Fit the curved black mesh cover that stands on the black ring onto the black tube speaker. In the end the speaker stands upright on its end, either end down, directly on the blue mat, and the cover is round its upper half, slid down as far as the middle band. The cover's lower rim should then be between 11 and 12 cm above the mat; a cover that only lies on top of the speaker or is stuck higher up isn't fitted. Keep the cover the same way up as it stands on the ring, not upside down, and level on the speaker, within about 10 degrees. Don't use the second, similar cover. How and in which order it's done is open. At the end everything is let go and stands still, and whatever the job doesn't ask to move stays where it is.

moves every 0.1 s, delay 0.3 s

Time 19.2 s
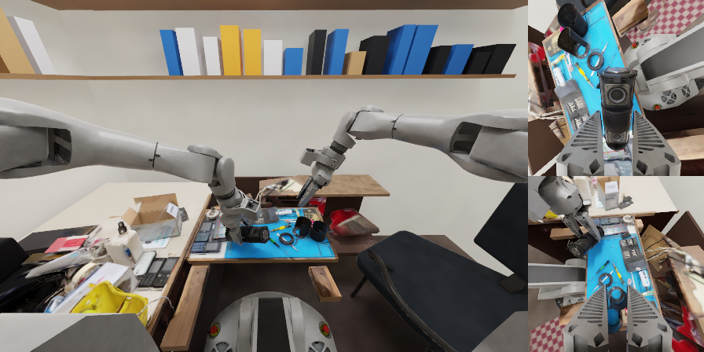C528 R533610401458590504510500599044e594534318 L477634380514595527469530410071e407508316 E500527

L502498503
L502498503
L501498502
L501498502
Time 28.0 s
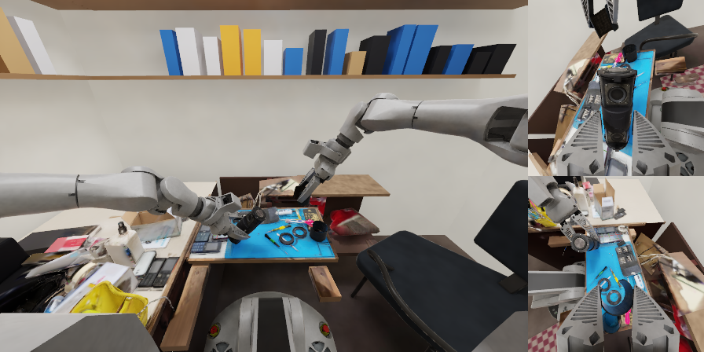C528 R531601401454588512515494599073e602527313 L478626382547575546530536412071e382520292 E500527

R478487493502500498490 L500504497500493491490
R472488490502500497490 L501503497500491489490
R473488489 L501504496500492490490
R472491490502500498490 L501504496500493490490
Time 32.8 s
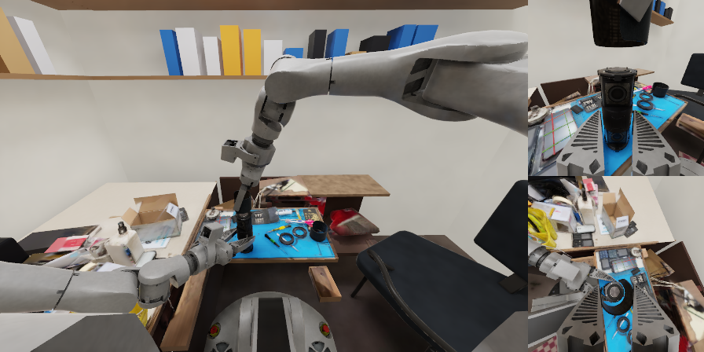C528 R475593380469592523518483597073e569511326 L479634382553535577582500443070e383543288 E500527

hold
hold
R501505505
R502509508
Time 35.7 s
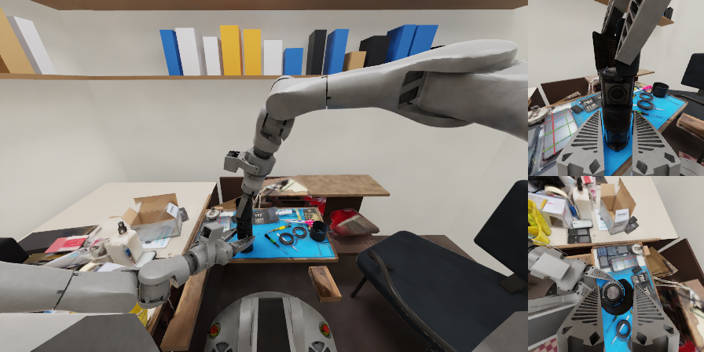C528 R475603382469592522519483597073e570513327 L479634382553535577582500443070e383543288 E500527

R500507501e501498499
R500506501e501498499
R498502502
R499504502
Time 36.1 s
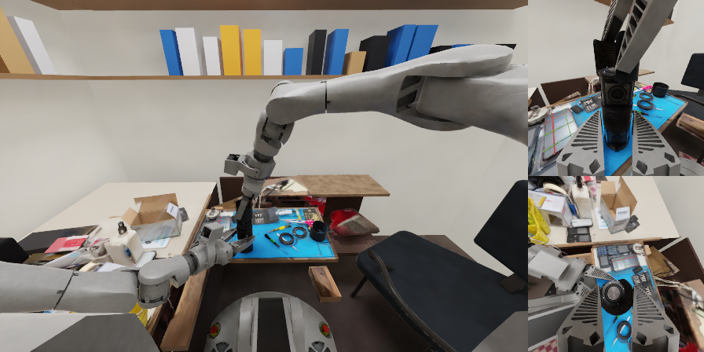C528 R476606382469592522518483597073e570514327 L479634382553535577582500443070e383543288 E500527

R500505501
R500506501
R500507501
R500507501
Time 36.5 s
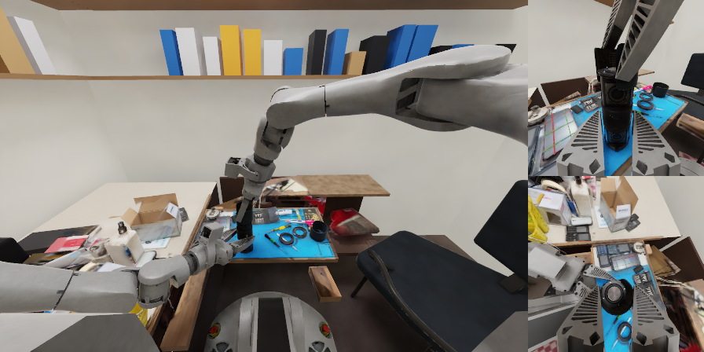C528 R476608382469592522518483597073e570515327 L479634382553535577582500443070e383543288 E500527

R500506501
R500507501
R500506501
R500506501
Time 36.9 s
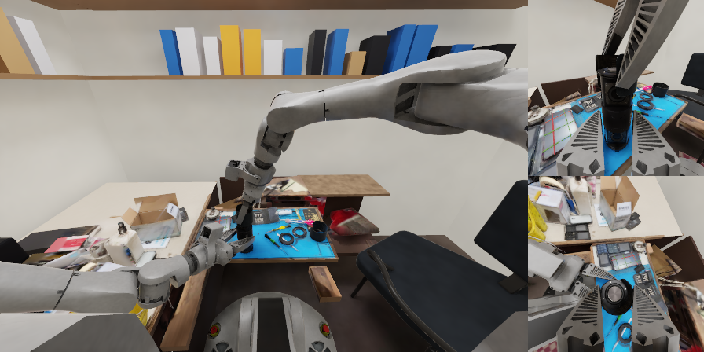C528 R476610382469592522519483597073e570516327 L479634382553535577582500443070e383543288 E500527

R499507501
R499506501
R500506501
R500507501
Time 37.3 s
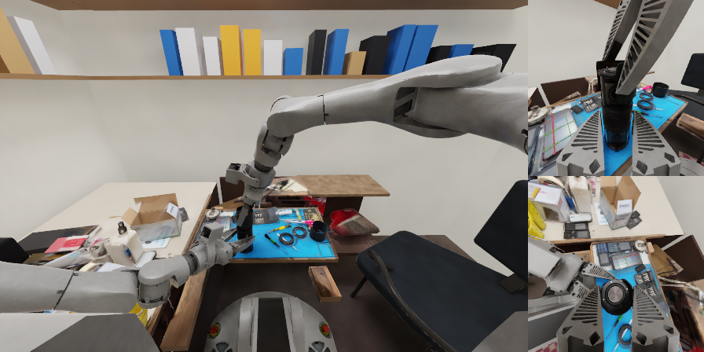C528 R476613382469592522518483597073e570518327 L479634382553535577582500443070e383543288 E500527

R500506501
R500505501
R500504501
R500504501
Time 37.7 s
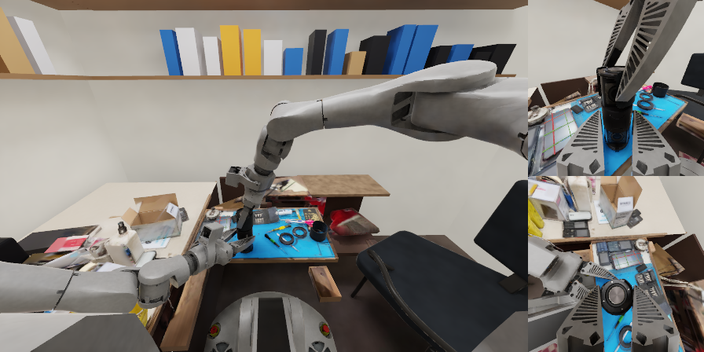C528 R476615382469592522518483597073e570519327 L479634382553535577582500443070e383543288 E500527

R500504501
R500504501
R500504502
R500500500
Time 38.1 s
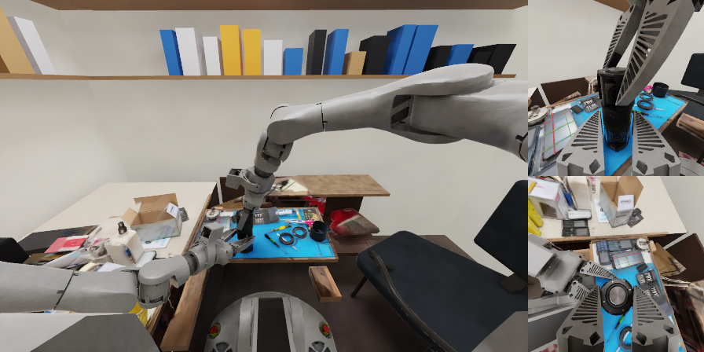C528 R476617382469592522519483597073e570520327 L479634382553535577582500443070e383543288 E500527

R500500500
R501499500
hold
R501498499
R501498499
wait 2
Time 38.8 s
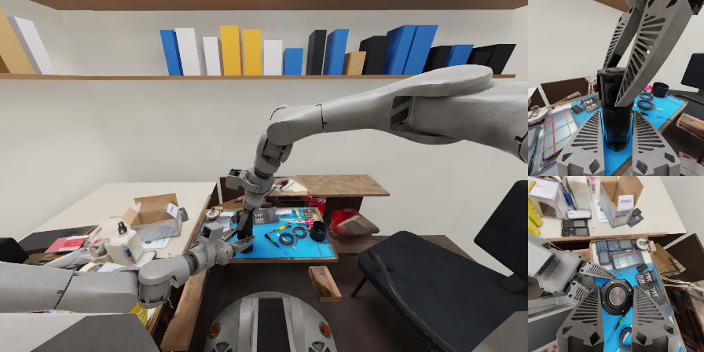C528 R475617382468592523518482597073e570520327 L479634382553535577582500443070e383543288 E500527

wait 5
R500500500500500500529 L500500500500500500531
R500500500500500500529 L500500500500500500531
R500500501500500500524 L500500500500500500525
R499499501 L500500500500500500505
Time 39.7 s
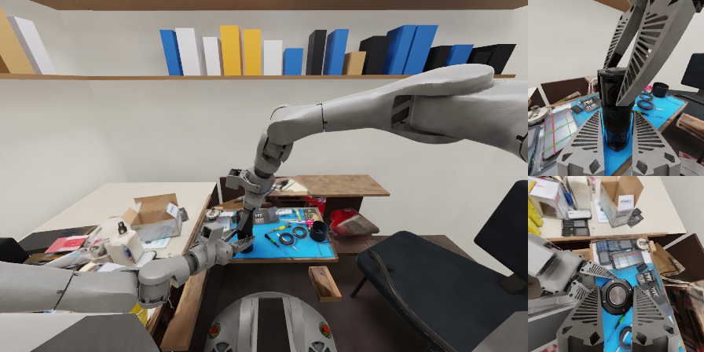C528 R476617382469592523518482597074e570520327 L479634382553535577582500443073e383543288 E500527

hold
hold
hold
R503487497 L493496490
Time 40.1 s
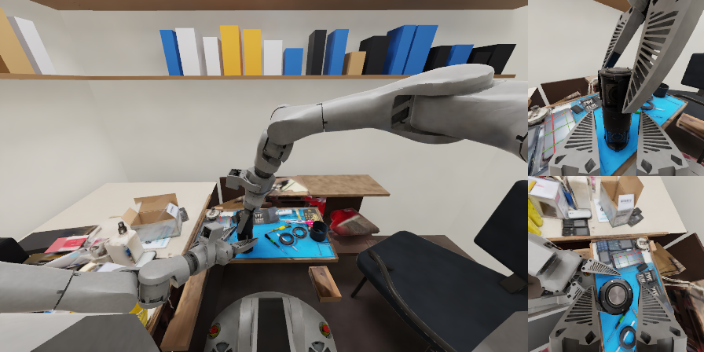C528 R476617382469592522519483597100e571519327 L479634382553535577582500443099e383543288 E500527

R507474494 L486491481
R513460493 L479482473
R515453492 L476472470
R515455493 L476462474
R514459494 L480465483502498500500
R508477497 L486448499507499498500e498462494
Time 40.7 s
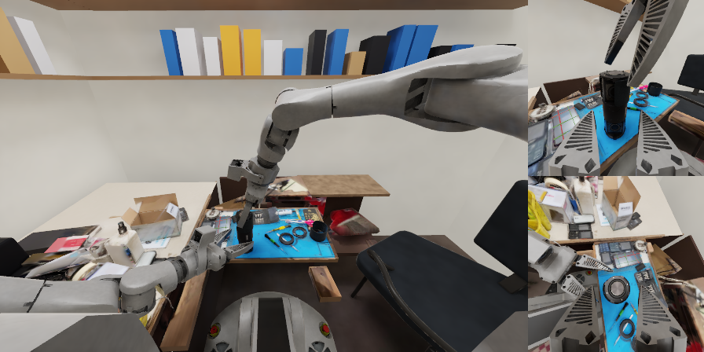C528 R479606379469592522518483597100e574514326 L474629373554535576582499442099e379539281 E500527

R503492500 L490448508508499498500e499469494
L492455512508499499500e499477494
L494463515507499499500e499484496
L497471520507499499500
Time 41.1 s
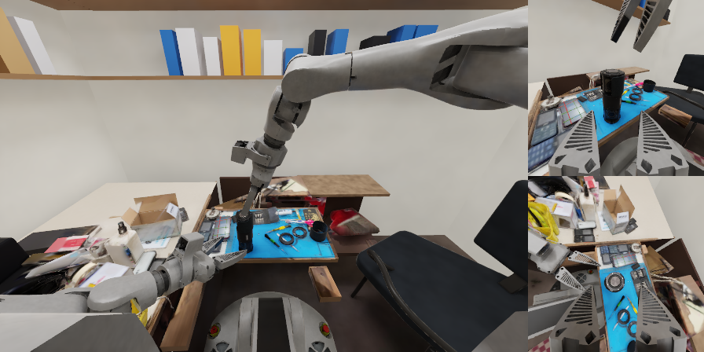C528 R482593378469592523518482597100e578506324 L470627363554539575582497443099e376531275 E500527

L498489509
L499497502
L499498501
L499498501
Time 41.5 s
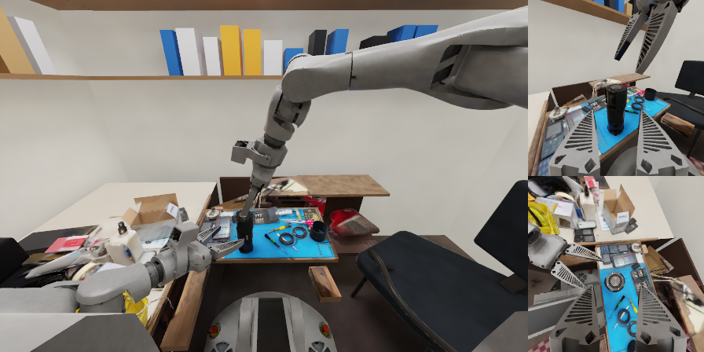C528 R483593377469592523518482597100e578506324 L468617366554533577582499443099e376526274 E500527

hold
hold
hold
hold
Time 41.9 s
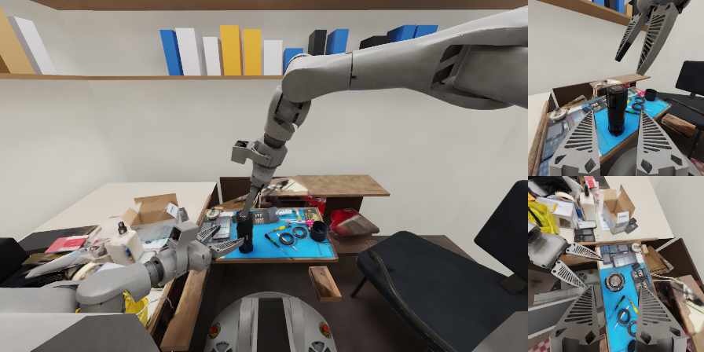C528 R483593377469592523518482597100e578506324 L468617366554533578582499443099e376526274 E500527

hold
hold
hold
hold
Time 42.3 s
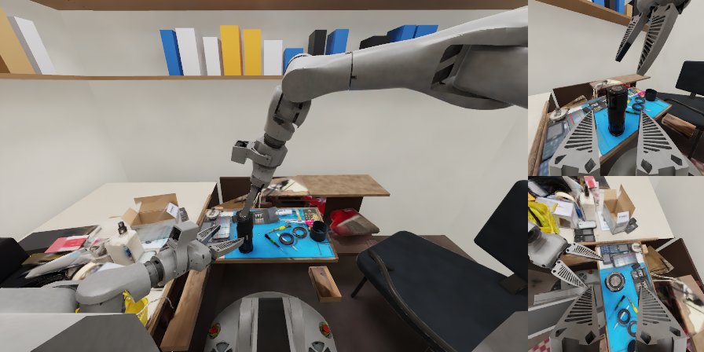C528 R483593377469592523518483597100e578506324 L468617366554533578582499443099e376526274 E500527

hold
hold
hold
hold
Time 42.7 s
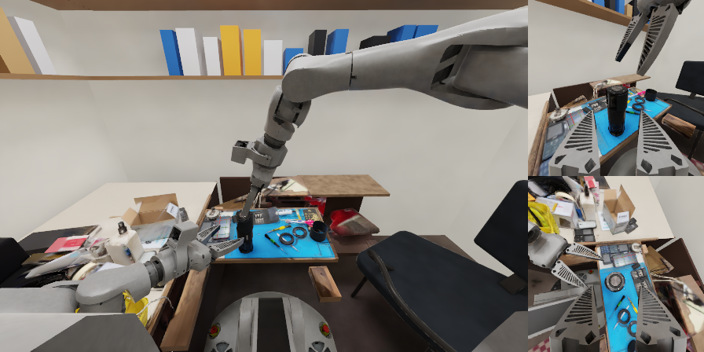C528 R483593377469592523518483597100e578506324 L468617366554533578582500443099e376526274 E500527

hold
hold
hold
hold
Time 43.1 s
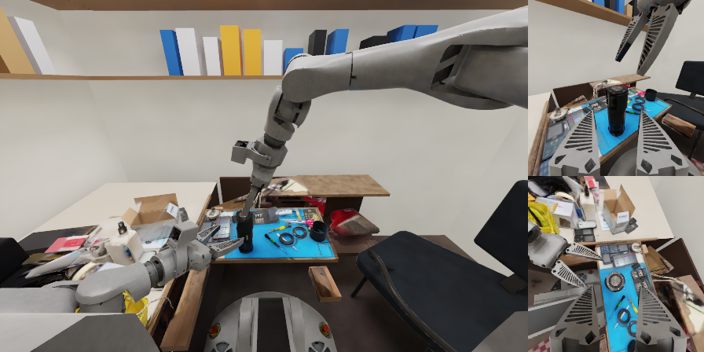C528 R483593377469592523518483597100e578506324 L468617366554533578582500443099e376526274 E500527

done
